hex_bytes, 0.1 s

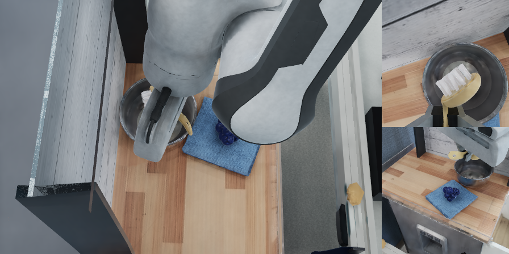R -30 705 301, -13 98 -13, 32 16 93, 3. Camera 798, 0 93 37, 100 0 0

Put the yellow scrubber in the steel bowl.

84D8648467F97E8808FFF
